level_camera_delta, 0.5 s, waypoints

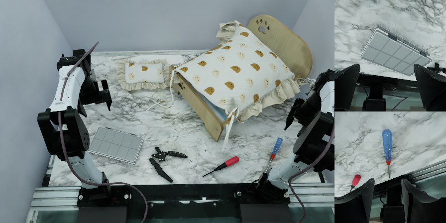R 477 818 389, -1 100 -2, 83 0 -56, 47. L -300 799 472, -3 100 7, 95 1 30, 92. Camera 957, -1 87 50, 100 2 0

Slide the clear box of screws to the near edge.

R500500500500500500501 L495493511506502501501
